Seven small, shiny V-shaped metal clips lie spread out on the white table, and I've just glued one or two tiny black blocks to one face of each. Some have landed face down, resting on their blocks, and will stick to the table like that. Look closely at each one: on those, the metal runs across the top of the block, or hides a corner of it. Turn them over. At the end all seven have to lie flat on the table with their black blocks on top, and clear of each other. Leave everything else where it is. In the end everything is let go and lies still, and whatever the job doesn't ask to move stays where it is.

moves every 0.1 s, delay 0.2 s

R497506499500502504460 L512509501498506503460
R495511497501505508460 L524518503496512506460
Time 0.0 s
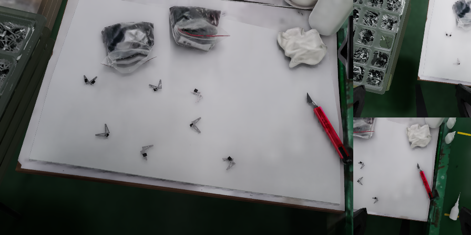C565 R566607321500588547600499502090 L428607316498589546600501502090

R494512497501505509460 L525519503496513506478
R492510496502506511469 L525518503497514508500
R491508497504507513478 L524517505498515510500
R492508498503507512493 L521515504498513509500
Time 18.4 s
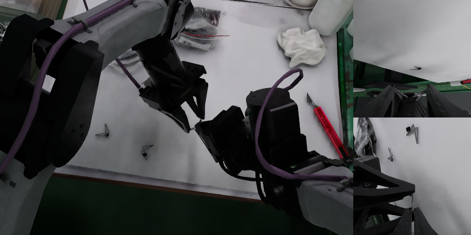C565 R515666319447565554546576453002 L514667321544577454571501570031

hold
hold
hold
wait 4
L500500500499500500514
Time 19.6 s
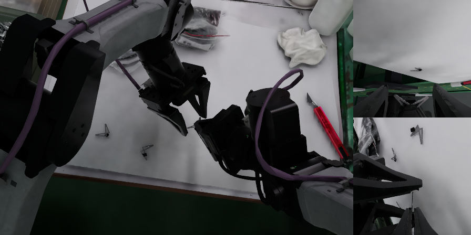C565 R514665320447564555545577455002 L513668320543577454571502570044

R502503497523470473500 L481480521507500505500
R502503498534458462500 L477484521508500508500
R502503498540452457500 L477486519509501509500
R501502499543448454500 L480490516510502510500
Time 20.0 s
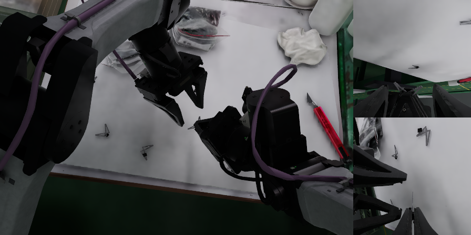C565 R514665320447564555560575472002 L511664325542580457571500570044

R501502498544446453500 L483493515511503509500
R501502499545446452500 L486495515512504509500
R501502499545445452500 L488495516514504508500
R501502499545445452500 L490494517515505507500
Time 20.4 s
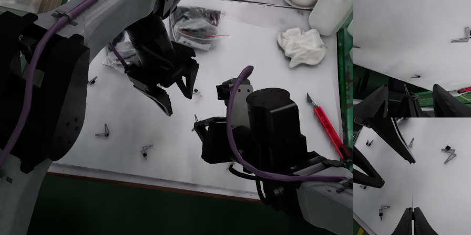C565 R514665320446563556584535541002 L505664329533587462573502569044

R501502499546445452500 L493494518516506507500
R501502499545445452500 L494494517517506506500
R502502499545445452500 L495494516517507506500
R501502499545445452500 L497494515517507506500
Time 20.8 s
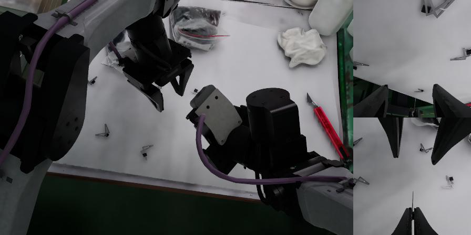C565 R514665319446563556553474581002 L502667332524592469575503566044

R501502499545445452500 L498492516518507506500
R500508500533456460500 L498490517518507506500
R499515501521467468500 L498490517518508506500
R498521502511475474500 L498490518518508506500
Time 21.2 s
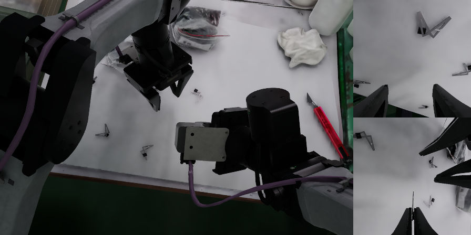C565 R514666319446563555497433574002 L501671333516596475579503562044

R499522503507481478500 L498490518518507506500
R500516503504487484500 L499487516516506504500
R500514501502490488500 L500484516515505503500
R500513502501492491500 L501483516514504502500
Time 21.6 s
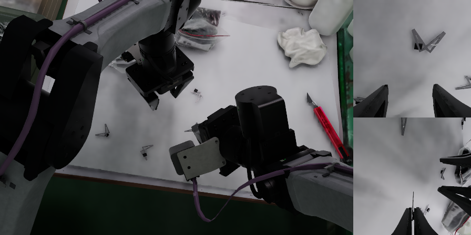C565 R513671320449569551462429559002 L500674335507598483583504556044

R500513501500494492500 L501483515513504502500
R499512501500495493500 L501483514512504502500
R499508502500496495500 L502483512511504501500
R499508503500497497500 L501484513512504502500
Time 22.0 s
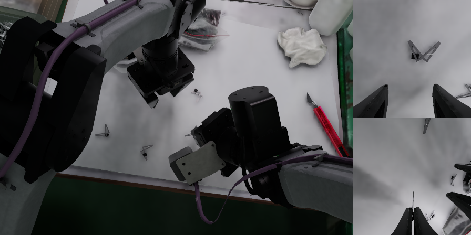C565 R514675320452573548451432555002 L499675337503599489584504554044

R500508504 L500486513513505503500
R500508503 L501485514513505503500
R500506502 L502482514512504501500
R500504502 L503480514511503500500
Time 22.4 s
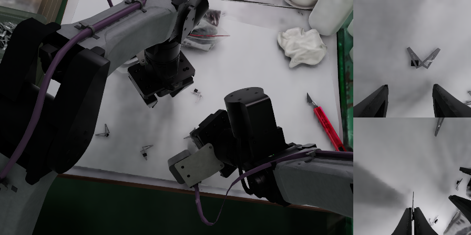C565 R513677320452574547448433552002 L498677337498600493586505551044

R501503501 L502480512509502499500
R501504499 L503479510508501499500
R501504499 L503479509508501499500
R501504499 L503479509508501498500
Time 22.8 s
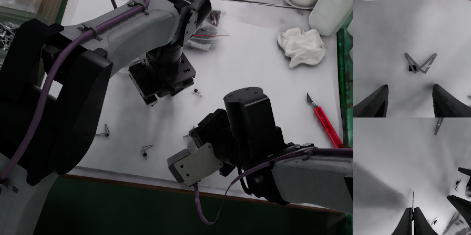C565 R513678321452573548448432551002 L498677338496600496587505549044

R501504499 L503481509507501498500
R501503500 L502488506505501499500
R502503499 L501497503
R501503498 L501503501
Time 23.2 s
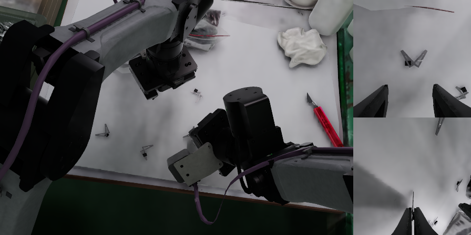C565 R513678321452574548448432552002 L499672340498600502587501549044

R501503497 L501503500
R501503497 L500503500
R501503497 L500503500
R501503497 L500503500
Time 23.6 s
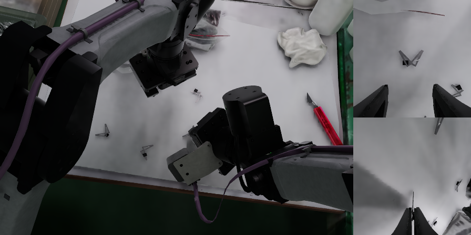C565 R513678321452574548447432552002 L499672341498600504588500548044

R501503497 L500503500
R501502497 L500503500
R501502497 L500503500
R501502497 L500503500
R501502497 L500503500
R501502497499500500509 L496504505
R501502497499500500509 L493505510
R503501496497500498507 L490506515
R504497496497500496500 L487506517499499500500
R507495494494500494500 L484508517
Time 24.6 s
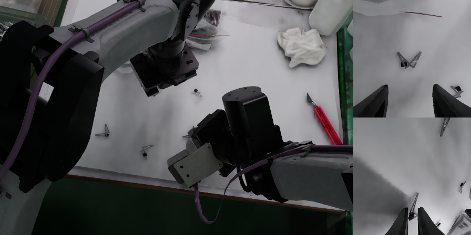C565 R513679320453575546447434553009 L499672342498600504588500547044

R510495491492500491500 L484510515
R512481491494503495500 L489510508
R514466493497507500500 L493509503
R512460496501508503500 L497507501
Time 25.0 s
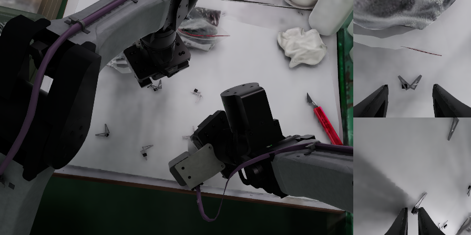C565 R515679317456581539443441558009 L496674347498600504588500548044

R504455508505505505500 L497507500
R496458514507502506500 L497508500
R492459519508500506500 L497509499
R492465516508499506500 L496510497
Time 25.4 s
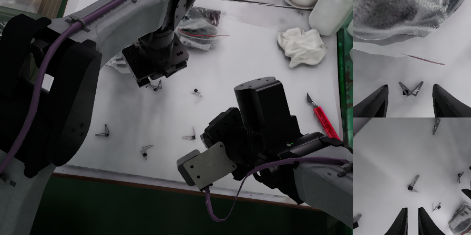C565 R518669315457581540446441561009 L495675348498600504588500548044

R491466516509499505500 L495510496
R491468516510498505500 L495510496
R491468517510498505500 L495510496
R491468518511498505500 L496510496
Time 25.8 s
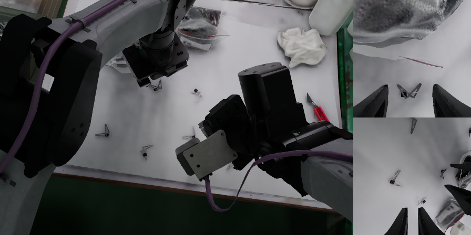C565 R516662317454579542448439559009 L496676348498600505588499548044

R492469517511498504500 L495510496
R493471516510499504500 L495509496
R493471515510499504500 L496509496
R493472515510499504500 L495509496
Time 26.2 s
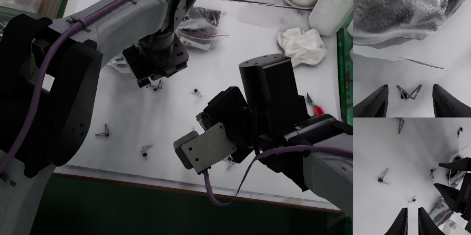C565 R515658320452577543448436556009 L496676348498600505588499548044

R493471515510499504500 L495509496
R494472514510499504500 L496508496
R494475513510499504500 L497505498
R495477512509499504500 L498502500
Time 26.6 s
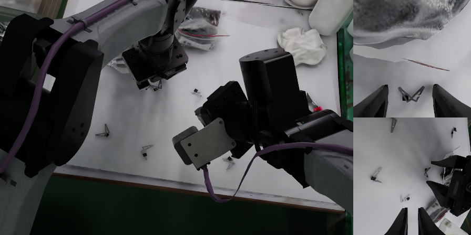C565 R514656321451576544448435555009 L495678347498600504588500548044

R496479512509499504500 L498502499
R496479512509500503500 L498502499
R496479512509500503500 L498502499
R496481512508500503500 L498502499
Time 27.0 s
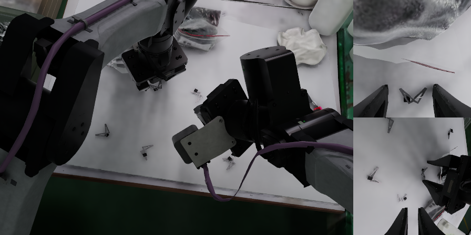C565 R514655321450575544448434554009 L495678347498600503588500548044

R496485510507500502500 L498502499
R498492506504500501500 L498502500
R499498502 L498502499
L498502499
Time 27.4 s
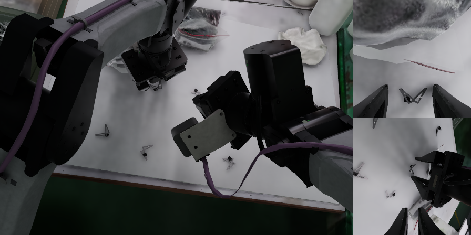C565 R513650323449571549450429549009 L495678347498600503588500548044

L498502499
L498502499
L498502499
L498502499
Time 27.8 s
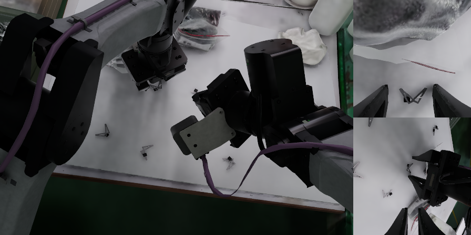C565 R513650324448570550450428548009 L495678347498600503588500548044

L498502499
L498502499
L498502499
L498502499
L498502499
L501502500500499500495
L503502501500499500495
L503502501500499500494
L504502501500500500494
L505502502501500500494
L506502502501500500494
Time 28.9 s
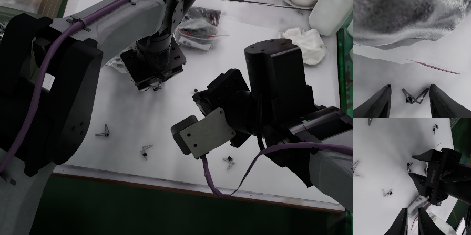C565 R513650324449570550450428548009 L494678347498600502588501548036

L506501502501500500494
L507501502501500499494
L507502502501500499494
L506502502501500499494
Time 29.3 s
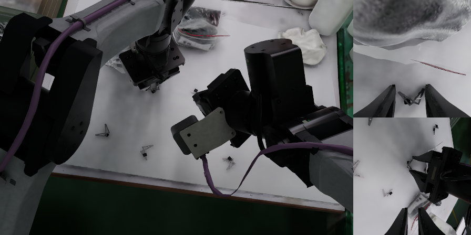C565 R513650324449570550450428548009 L494678347497600501587502548028

L506502503501500499494
L505502502501500499495
L505502503501499499495
L504501503501499499507
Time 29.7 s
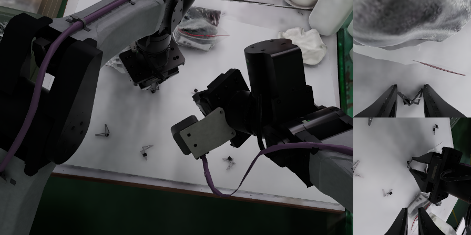C565 R513650324449570550450428548009 L494678347497600501587502549025

L504501503
L503501502
L503501502
L503501502
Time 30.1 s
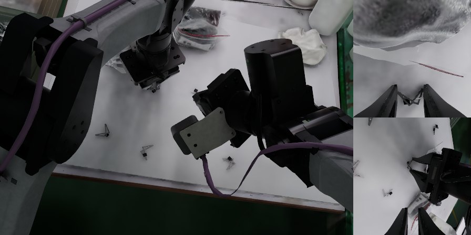C565 R513650324449570550450428548009 L494678347497600501587502550025

L503501502
L503501502
L503501502
L503501502
L503501502
L503501502
L503501502
R497504502500498501511 L503488500499498496500
R494507505500496501511 L503475497496496493500
R490510507501494502506 L502473494493492488500
R487512509501492502500 L501471489489489485500
